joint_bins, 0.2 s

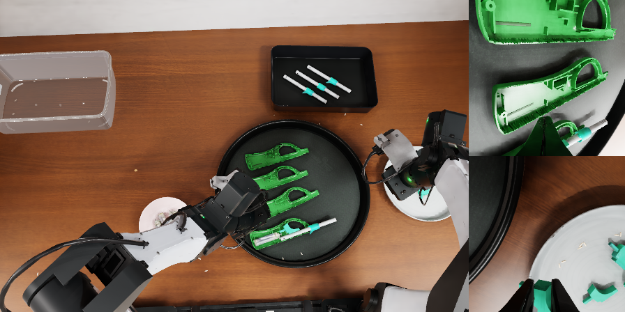R joints -19 86 51 -43 -3 -48, 277 -334 83, 22 -1 -97, 48 -87 12, 14. L joints -47 95 35 9 11 -74, 227 -47 46, 27 -59 -76, 29 -70 65, 0. Camera 21 28 897, 37 -1 -93, -4 -100 0

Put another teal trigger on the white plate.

113 163 146 124 130 103 0 128 126 127 127 129 128 0
